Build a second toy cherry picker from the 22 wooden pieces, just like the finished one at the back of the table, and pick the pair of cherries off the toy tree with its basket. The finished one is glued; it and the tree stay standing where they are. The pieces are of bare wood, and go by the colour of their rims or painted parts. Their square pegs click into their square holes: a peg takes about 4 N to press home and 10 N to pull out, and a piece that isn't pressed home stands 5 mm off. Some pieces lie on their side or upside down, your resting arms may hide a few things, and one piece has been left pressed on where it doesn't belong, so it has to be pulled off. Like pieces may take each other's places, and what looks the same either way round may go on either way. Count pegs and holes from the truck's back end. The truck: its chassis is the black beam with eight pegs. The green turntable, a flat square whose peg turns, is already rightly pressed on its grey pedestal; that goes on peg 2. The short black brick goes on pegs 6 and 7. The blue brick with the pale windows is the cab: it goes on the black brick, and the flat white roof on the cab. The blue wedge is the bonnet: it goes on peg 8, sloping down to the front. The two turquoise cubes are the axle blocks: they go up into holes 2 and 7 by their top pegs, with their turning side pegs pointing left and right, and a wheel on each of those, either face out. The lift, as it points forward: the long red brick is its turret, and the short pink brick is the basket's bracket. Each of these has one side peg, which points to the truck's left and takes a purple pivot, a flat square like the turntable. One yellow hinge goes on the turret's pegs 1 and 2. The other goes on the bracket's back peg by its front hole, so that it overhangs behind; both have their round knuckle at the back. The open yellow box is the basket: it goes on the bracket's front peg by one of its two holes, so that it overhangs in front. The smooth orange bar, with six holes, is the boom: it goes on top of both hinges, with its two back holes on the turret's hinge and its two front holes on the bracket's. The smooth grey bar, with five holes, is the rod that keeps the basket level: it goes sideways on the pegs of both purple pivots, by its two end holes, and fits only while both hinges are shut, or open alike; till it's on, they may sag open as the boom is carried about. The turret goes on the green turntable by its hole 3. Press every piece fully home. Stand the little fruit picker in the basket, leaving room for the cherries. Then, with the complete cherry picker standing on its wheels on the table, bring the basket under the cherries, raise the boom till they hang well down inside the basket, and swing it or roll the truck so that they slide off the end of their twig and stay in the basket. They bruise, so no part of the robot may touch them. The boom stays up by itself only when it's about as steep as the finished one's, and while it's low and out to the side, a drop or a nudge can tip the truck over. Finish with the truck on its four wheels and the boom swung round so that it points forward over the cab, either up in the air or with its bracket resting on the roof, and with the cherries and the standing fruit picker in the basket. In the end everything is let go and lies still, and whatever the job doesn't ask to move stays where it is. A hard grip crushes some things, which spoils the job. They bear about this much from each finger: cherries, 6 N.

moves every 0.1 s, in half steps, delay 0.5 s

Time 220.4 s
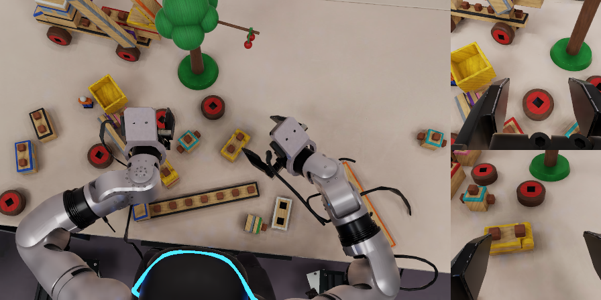C575 R517709320436546561569499573080e561686249 L467697326502545589600501498053e426683267

R508492503 L558504474498530500500
R506494503 L557516472498528502500
R506494503 L561526470498532502500
R506494503 L561528472498530502500
R504494502 L548542477498524502500
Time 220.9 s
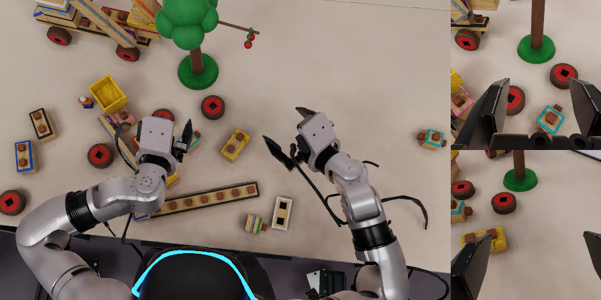C575 R525704322440541569575500566080e563685247 L479697321523544587597501474053e426683267

R502496502 L544560477496522502500
L540568480496520500500
L531552485498514500500e517532488
L528542495498510500500
L526536501500508500500
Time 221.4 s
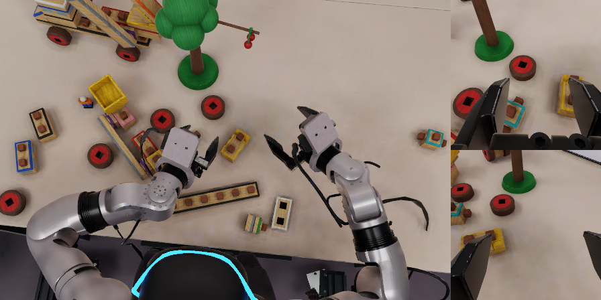C575 R525703322440539570576500565080e563685246 L492701315540545580589501454053e430686269

L523536506498506502500
L518532502498506500500
L516526500
L514520501500504500500
L516518498
